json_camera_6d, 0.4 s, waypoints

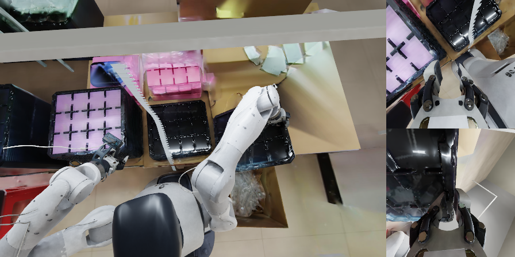R 387 -23 778, 64 29 71, 76 -29 -58, 18. L -302 115 769, 26 -23 94, 87 49 -12, 39. Camera 1145, 0 -24 -97
{"right": {"position": [0.387, -0.023, 0.778], "rotation": [-0.043, -0.912, 0.407, 0.763, -0.292, -0.576], "gripper": 0.018}, "left": {"position": [-0.302, 0.115, 0.769], "rotation": [0.426, -0.843, -0.328, 0.865, 0.486, -0.125], "gripper": 0.039}}

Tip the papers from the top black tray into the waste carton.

{"right": {"position": [0.287, -0.038, 0.858], "rotation": [-0.097, -0.955, 0.281, 0.913, -0.198, -0.357], "gripper": 0.001}, "left": {"position": [-0.302, 0.115, 0.769], "rotation": [0.426, -0.843, -0.328, 0.865, 0.486, -0.125], "gripper": 0.039}}
